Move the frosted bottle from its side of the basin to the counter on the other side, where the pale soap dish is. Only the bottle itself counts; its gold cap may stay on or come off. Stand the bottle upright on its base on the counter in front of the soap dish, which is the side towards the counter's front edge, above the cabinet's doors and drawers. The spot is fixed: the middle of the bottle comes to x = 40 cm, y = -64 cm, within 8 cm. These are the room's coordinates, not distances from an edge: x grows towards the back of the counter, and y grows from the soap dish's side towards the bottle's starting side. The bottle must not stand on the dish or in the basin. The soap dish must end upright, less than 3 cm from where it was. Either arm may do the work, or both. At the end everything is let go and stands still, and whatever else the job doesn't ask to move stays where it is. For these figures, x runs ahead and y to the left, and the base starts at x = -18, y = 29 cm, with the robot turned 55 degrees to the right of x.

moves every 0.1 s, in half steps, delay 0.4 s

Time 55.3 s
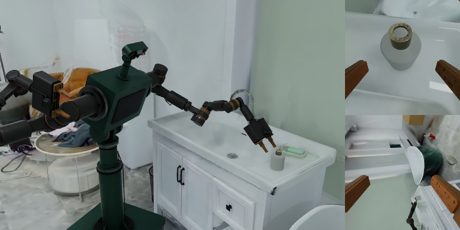C520 R411594524585528455477596515072e317620505 L622683628551571451431500428073e549664724 E500544

hold
hold
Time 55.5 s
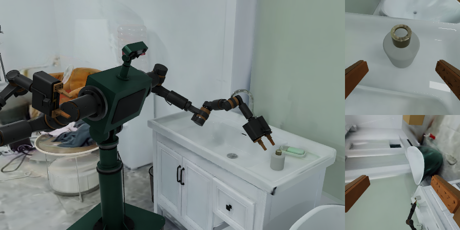C520 R411594524585528455477596515072e317620504 L621681629551571451431500428073e549664725 E500544

hold
hold
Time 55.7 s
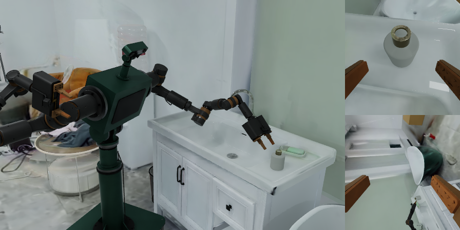C520 R411594524585528455477596515072e317620504 L621681630551571451431500428073e549664725 E500544

hold
hold
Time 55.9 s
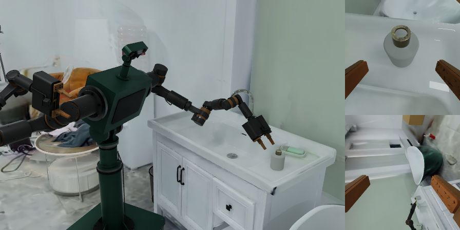C520 R411594524585528455477596515072e317620504 L621681630551571451431500428073e549664725 E500544

hold
hold
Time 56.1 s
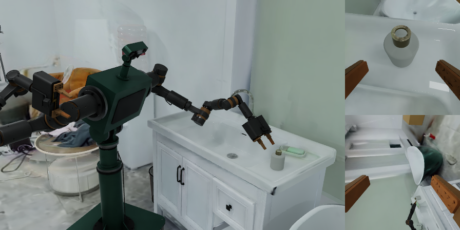C520 R411594524585528455477596515072e317620504 L621681630551571451431500428073e549664725 E500544

hold
hold
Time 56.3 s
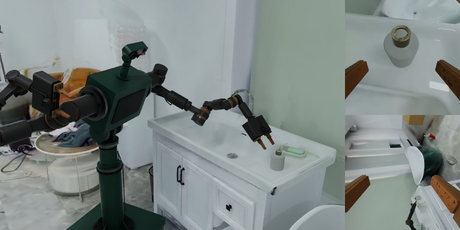C520 R411594524585528455477596515072e317620504 L621681630551571451431500428073e549664725 E500544

hold
hold
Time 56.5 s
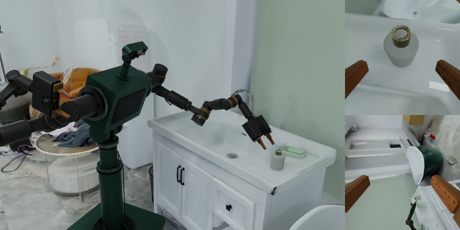C520 R411594524585528455477596515072e317620504 L621681630551571451431500428073e549664725 E500544

done
